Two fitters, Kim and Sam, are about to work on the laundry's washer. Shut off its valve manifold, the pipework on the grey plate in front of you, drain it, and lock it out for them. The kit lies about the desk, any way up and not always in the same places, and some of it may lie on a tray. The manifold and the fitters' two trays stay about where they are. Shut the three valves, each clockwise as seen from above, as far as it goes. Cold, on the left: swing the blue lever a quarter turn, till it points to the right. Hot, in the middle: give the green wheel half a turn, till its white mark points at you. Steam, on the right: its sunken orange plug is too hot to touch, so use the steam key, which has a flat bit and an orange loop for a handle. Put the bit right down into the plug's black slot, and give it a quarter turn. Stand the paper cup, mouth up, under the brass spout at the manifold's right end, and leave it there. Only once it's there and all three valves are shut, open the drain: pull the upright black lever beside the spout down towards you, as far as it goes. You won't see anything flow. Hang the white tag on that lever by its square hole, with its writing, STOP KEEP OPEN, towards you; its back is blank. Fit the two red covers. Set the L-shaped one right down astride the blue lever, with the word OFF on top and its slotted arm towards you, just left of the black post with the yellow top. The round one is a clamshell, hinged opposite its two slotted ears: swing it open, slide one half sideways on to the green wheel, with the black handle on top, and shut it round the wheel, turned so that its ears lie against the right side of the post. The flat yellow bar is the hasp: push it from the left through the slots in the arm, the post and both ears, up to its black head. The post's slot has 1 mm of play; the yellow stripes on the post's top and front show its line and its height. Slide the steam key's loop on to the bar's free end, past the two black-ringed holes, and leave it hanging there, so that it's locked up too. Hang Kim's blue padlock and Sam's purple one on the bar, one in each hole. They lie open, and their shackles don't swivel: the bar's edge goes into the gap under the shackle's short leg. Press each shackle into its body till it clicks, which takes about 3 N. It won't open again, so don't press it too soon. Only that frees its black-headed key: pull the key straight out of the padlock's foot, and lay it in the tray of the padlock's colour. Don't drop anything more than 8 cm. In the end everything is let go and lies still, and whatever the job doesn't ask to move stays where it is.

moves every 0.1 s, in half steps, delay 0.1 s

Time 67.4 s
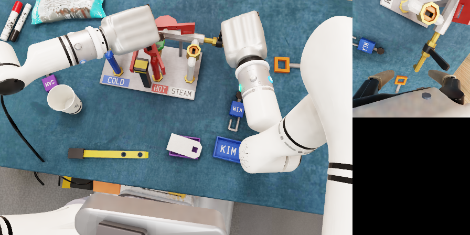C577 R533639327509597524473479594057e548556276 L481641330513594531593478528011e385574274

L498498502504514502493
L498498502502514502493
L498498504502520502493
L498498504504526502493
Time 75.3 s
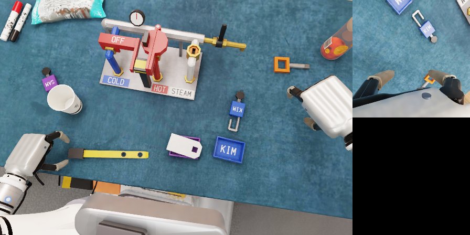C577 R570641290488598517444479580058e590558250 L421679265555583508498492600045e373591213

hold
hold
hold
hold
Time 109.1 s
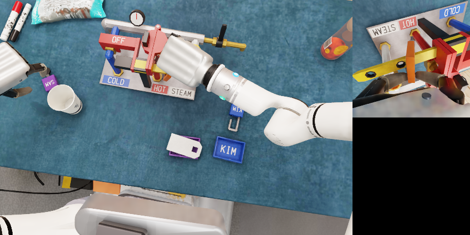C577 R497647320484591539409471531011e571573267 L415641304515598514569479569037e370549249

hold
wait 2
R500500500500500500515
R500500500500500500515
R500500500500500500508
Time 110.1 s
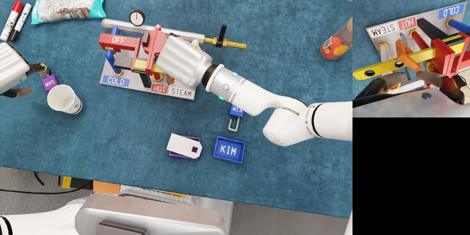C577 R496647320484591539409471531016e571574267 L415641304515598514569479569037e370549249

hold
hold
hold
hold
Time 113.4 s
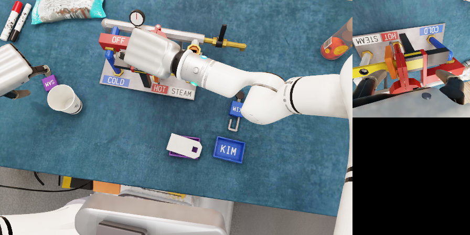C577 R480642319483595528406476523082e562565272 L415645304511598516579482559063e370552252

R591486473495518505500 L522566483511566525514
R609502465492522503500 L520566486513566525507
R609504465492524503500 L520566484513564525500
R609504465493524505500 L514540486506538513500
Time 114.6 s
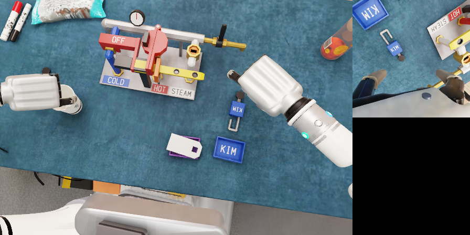C577 R542640299487597520429476566082e593556245 L419662300500597525600499505081e376563265

R611502465494522501500
R608504463494522503500
R610504463494522503500
R566502476496512500500
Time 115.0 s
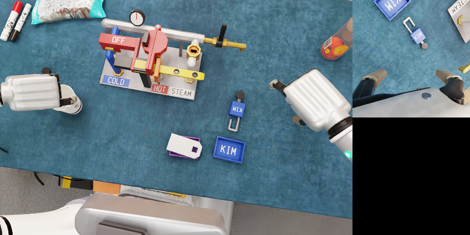C577 R564641292487598518441478578082e597554236 L419662300500597525600499505081e376564265

R521498493
hold
hold
hold
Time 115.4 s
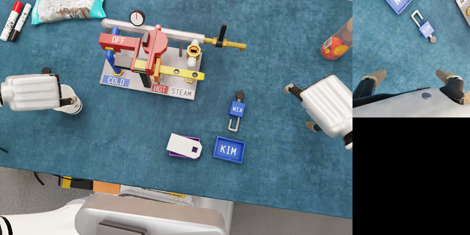C577 R570642291488598517444479580082e598554234 L419662300500597525600499505081e376564265

L500516504
L501532508
L501532506
L500526504
L500520504
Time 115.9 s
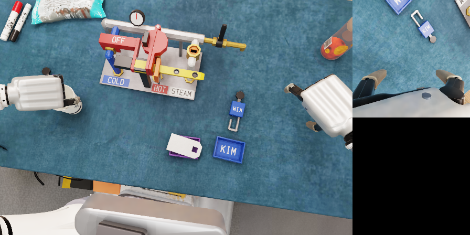C577 R570641291488598517444479580082e598554234 L419667301500597525600499504081e377569266

L500516502
L498508502
hold
hold
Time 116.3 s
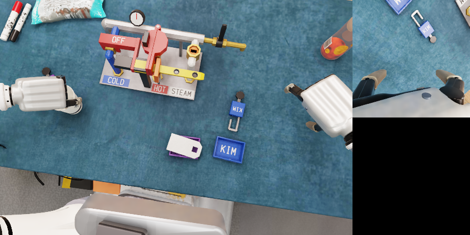C577 R570641291488598517444479580082e598554234 L419670302500597525600499504081e377572266

hold
L498500500500498500460
L498500500500498500460
L500500502500500500460
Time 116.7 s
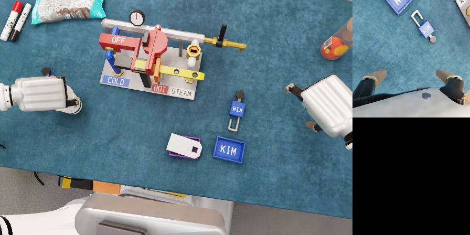C577 R570641290488598517444479580082e598554234 L419670302500597525600499505069e377572266

L500500502500500500460
L500500500500500500460
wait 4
R500500500500500500494 L502476500
R500500500500500500494 L504450500
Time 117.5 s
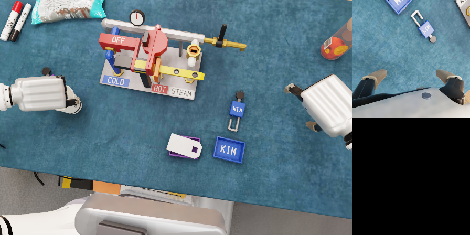C577 R570641290488598517444479580082e598554234 L420669301500597524600499505069e377571266

L534440500496510500490
L568442496492520501490
R452496506477494513500 L592444491492528499490
R407492513455488527500 L591450489490528499490
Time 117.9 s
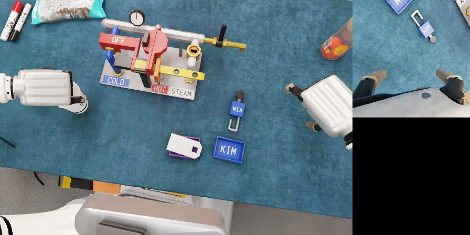C577 R568641291485598513444480580082e597553235 L430657300503598519600497496069e380560270

R391488519451486532500 L595454487490528499490
R395492514451484528500 L597452489490530499490
R393492515451482528500 L597452489490530499490
R395494518451482528500 L599452488492530499490
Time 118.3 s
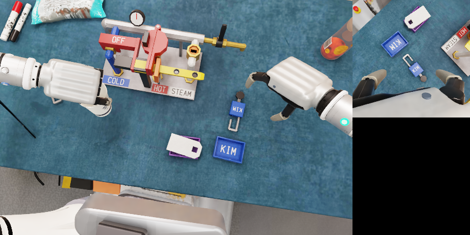C577 R545638294461589475439495579082e589545248 L450647298507599509597495477069e391552279

R395498516451482528500 L603452484490530497490
R395498516453482528500 L605450484490530497490
R393496515453482530500 L603452486492530497490
R391494515453482532500 L603452484491530495490
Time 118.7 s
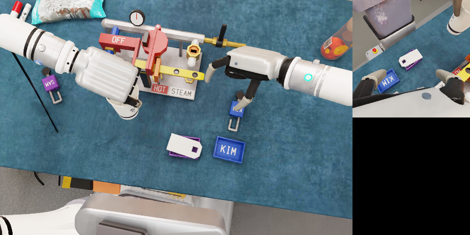C577 R522636298447561441430509571082e577550262 L471637295509600499591491459069e405548286

R389496515453482532500 L603452482489530495490
R389496513453482532500 L605450482488530497490
R436500505476488519500 L563472487494520497490
R481506496498494504500 L521492491500508496490
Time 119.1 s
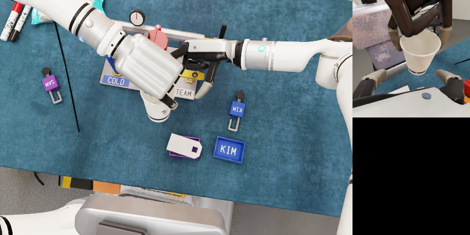C577 R501634301445524420421515559082e563568272 L491628292510599489581485443069e421550291

R500502500 L498502498
hold
hold
hold
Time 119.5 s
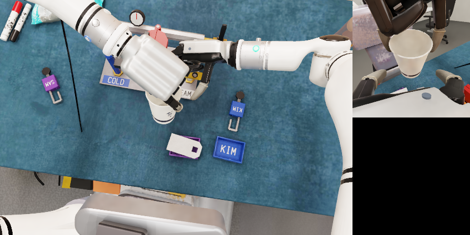C577 R500634301446523419420514558082e562570272 L492627291511599488580484442069e423551291

R490504487502498500500
R481508472
R476506467498496500500
R476504469500496500500
R479504472
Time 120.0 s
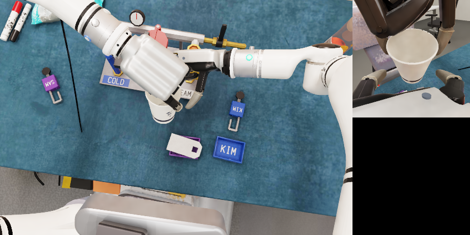C577 R496636295448524418418514556082e562568272 L492627292511599489580485442069e423551291

R481504476
R486504484
R488500487
R493498495
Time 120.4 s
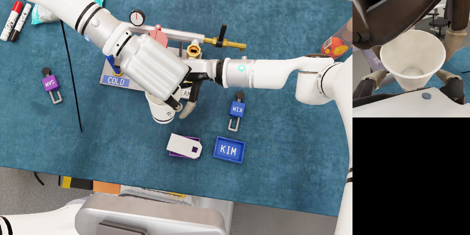C577 R493637290448524418418514556082e562566273 L492627292511599489580485442069e423551291

hold
hold
hold
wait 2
R500500500500500500460
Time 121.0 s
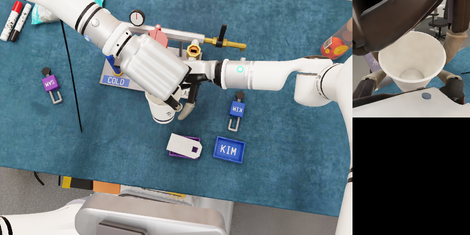C577 R493637290448524418418514556082e562566273 L492627292511599489580485442069e423550291

R500500500500500500460
R500500500500500500460
R500500500500500500460
R500500500500500500460
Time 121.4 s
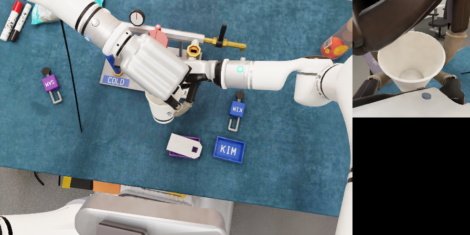C577 R492637290448524418418514556060e562566273 L492627292511599489580485442069e423550291

hold
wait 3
L498502500500500502527
L498502500500500502527
L500502500500500500520
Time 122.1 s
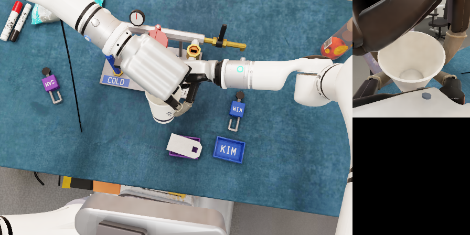C577 R492637290448524418418514556060e562566273 L492628292510599489580485442076e423550291

L504496500500500498505
L504496500
L502498500
hold
L500486502
L498474502
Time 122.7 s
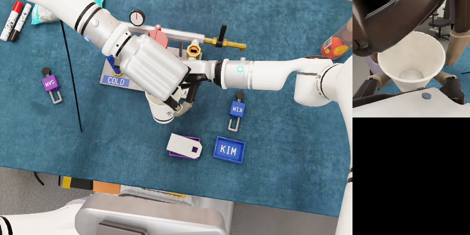C577 R492637290448524418418514556060e562566273 L492627292510599489580485442084e423550291

L496460504
L496454504
L497448506
L495448507
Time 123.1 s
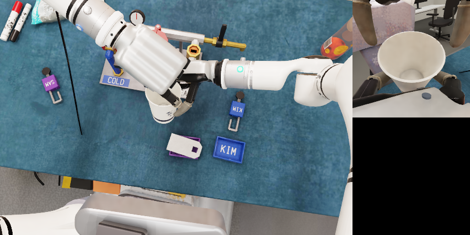C577 R492637290448524418418514556060e562566273 L491620292510599488580485442084e422546290

L496468504
L500490502
hold
hold
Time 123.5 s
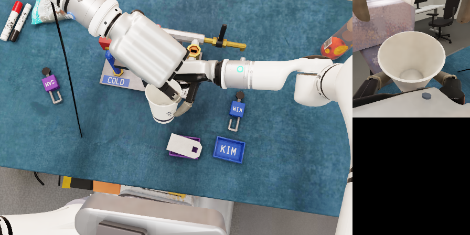C577 R492637290448524418418514556060e564565271 L491614293511599489580485442084e420542288

R547516486507524491490 L461506507500480500500
R592532475514550484490 L423512513502460500500
R611540487507566487490 L396528524502444502500
R605534506507570495490 L394536522502442500500
R604536526510570499490 L387542519500440500500
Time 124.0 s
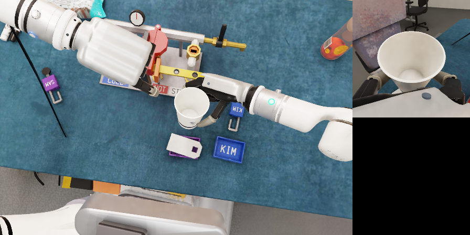C577 R511644287427538444444512582060e580562261 L476618295515599494592484466084e405536281

R599536539508570503490 L389542519498440498500
R589540552508566501490 L389542517498440498500
R583548559506562497490 L391542515498442498500
R575554570505554493490 L391542513498442498500
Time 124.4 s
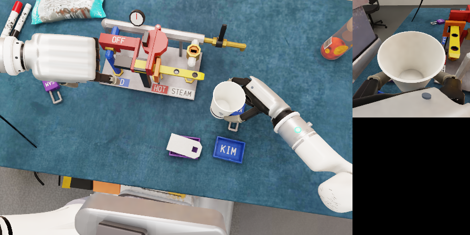C577 R531653296410542487489507599060e591573246 L454626299518598502598482506084e388537270

R569562574503550492490 L391544513498440498500
R558566580503550492490 L391542513498440498500
R552568581503550494490 L393542513500442496500
R546570583505550495490 L394542510500442496500
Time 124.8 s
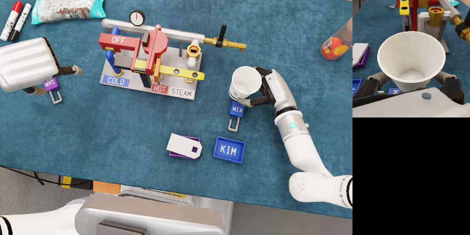C577 R545666312415549521525503597060e588588243 L431635302516598510587481545084e377542260

R544574583505550495490 L394544510498442496500
R520542548504530498490 L440526505498466496500
R503512512500508500490 L484508500500490498500
L504498500
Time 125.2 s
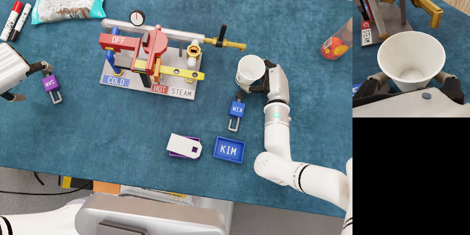C577 R551677324425550543550500587060e578602244 L415641304514598514569480569084e372548254

hold
hold
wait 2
R492506519500494500490
R484512534500488502490
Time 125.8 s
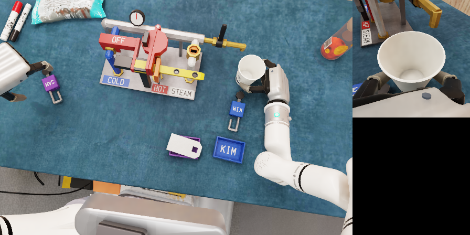C577 R552677325425550543549500587060e577602244 L415641304515598515569479569084e372549254

R482510522498490500490
R484508518
R485504524
R485502524
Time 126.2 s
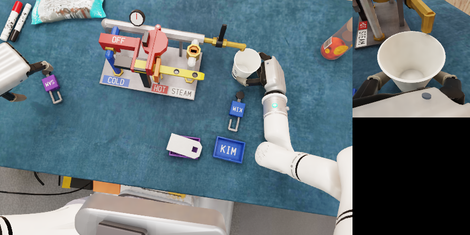C577 R549678331423550539545500589060e574602247 L415641304515598515569479569084e372549254

R488502518
R493502509
R493504509
R491506509
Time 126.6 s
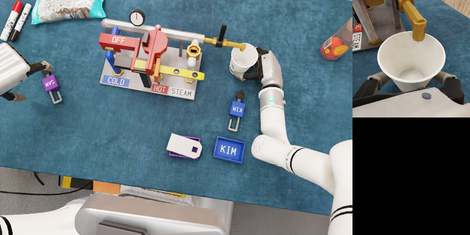C577 R547679335423550539545500589060e572602249 L415641304515598515569479569084e372549254

R491504511
R493504511
R491504511
R493504507
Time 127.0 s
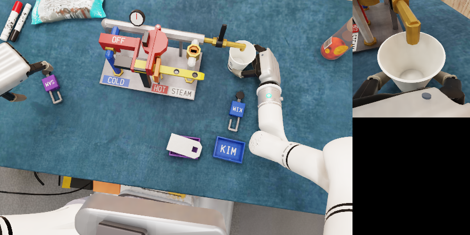C577 R546679337423550539545500589060e570603250 L415641304515598515569479569084e372549254

R496502502
R498502498
R496502498
hold
hold
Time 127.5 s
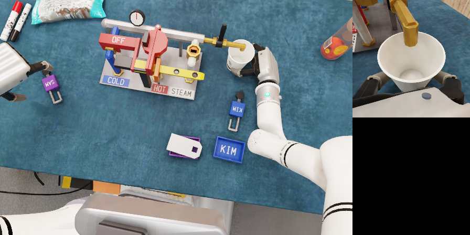C577 R545679338423550539545500589060e569603250 L415641304515598515569479569085e372549254

hold
R500500500500500500520
R500500500500500500520
R500500500500500500516
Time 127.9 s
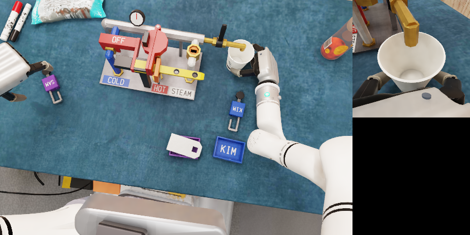C577 R545680338423550539545500589064e569604250 L415641304515598515569479569085e372549254

R500500500500500500506
hold
hold
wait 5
R517490490 L487538510508508513477
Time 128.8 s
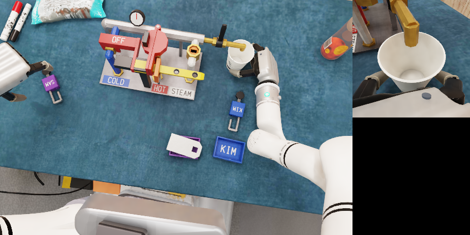C577 R545680338423550539545500589069e570603250 L415641304515598515569479569085e371550254

R534478482 L476576519517516526477
R552470478502498498500 L476594517518518530490
R551468474500494496500 L480592516516518530500
R556458461495478478500 L480592516516520530500
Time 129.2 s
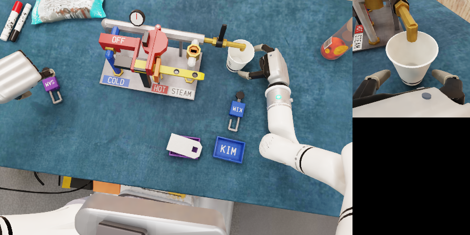C577 R552675334422550538544500590069e577598249 L410656308498597526579486559066e371561256

R559448453494460462500 L480592516518520530500
R556448445501456456500 L480592518518520530500
R543454441507456455500 L480594516517518528500
R529458438517458456500 L491556507510510517500
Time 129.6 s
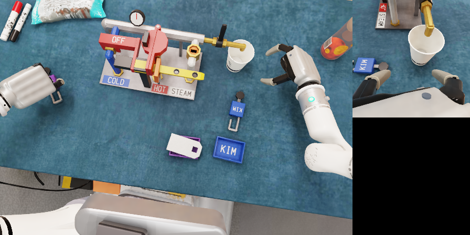C577 R562665324431570518517492598069e589582247 L404675313480589541589498546066e373576258

R525458443525462457500 L504518496
R517460436525462459500
R516454434525462457500
R515448426521464455500
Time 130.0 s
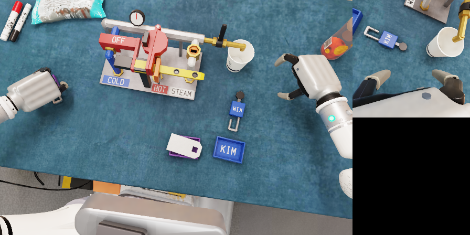C577 R567656312453587514483475595069e594573242 L404679313478587544590501544066e374582257

R513442418515466452500
R510440410513466452500
R507440405511464454500
R503466441503480475500
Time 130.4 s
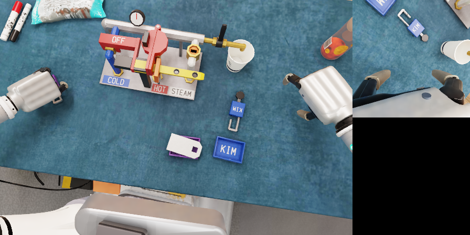C577 R569644295483597517450476583070e597560237 L404679313478587544590501544066e374582257

R502488482500496496500
R502500496
hold
hold
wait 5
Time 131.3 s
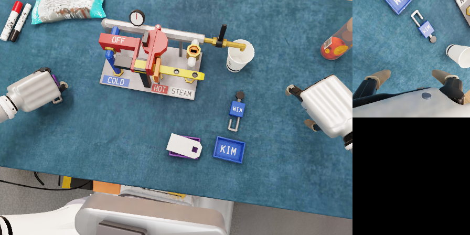C577 R570641290488598517444479580070e598554235 L404679313478587544590501544066e374583257

L498510504
L495518511
L501520510
L503516506
L502514504
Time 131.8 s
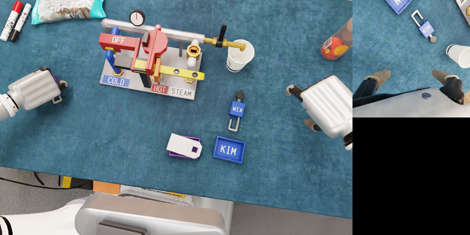C577 R570641290488598517444479580070e598554235 L402682315477587543590502544066e376586258

L502512504
L504510502
L504510502
L502512504
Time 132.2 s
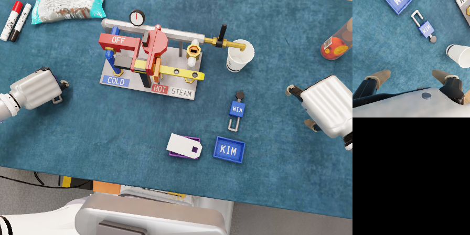C577 R570641290488598517444479580070e598554235 L402684316477587544590502544066e377588258

L502508502
L504502500
L504500500
L504500500
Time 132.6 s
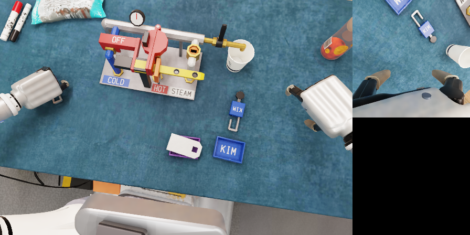C577 R570641290488598517444479580070e598554235 L402686317477587544590502544066e378590258

L504502500
L504502498
hold
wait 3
L500502500500500498460
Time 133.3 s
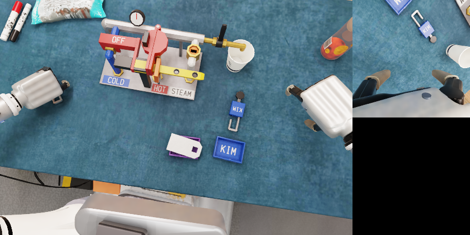C577 R570641290488598517444479580070e598554235 L402686316478587544590501544066e378590258

L500502500500500498460
L500502500500500500463
L500502500500500500466
L498500500500500500466
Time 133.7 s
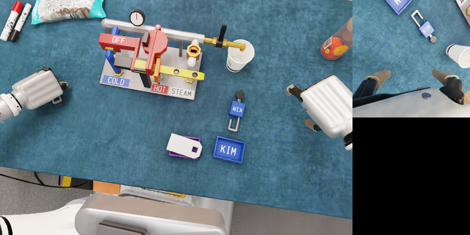C577 R570641290488598517444479580070e598554235 L402686316478587544590501544039e378591258

L500500500498500500466
hold
hold
hold
